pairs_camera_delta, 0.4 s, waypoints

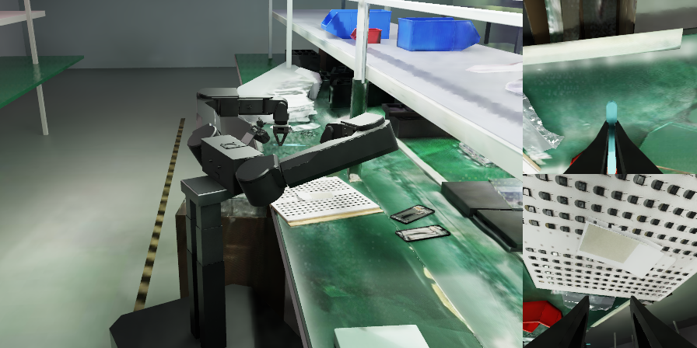R 230 -17 1949, -18 79 59, -84 19 -51, 40. L 83 -135 2350, -1 94 34, 3 -34 94, 6. Base. Camera 776, 0 -94 -34

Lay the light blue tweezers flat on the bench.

R: position x=+0 y=+0 z=+0 rotation rx=+0.0 ry=+0.0 rz=-0.1 grip=-1 | L: position x=+28 y=+21 z=-79 rotation rx=+0.7 ry=+22.5 rz=+7.1 grip=-6 | base forward=+0 left=+0 turn_left=+0.0
